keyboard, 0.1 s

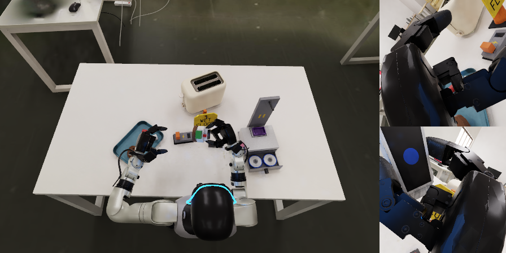R 75 807 427, -98 -16 -15, -3 -60 80, 46, tips 3 56 133, 1 111 128, -40 45 61. L -104 853 425, 93 30 20, 2 52 -85, 77, tips -9 -39 132, -10 -130 135, -41 -42 56. Camera 1046, 0 87 50, 100 0 0

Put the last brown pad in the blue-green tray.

R> x46 L> d12 r11 s1 i2 e2 l3 z6
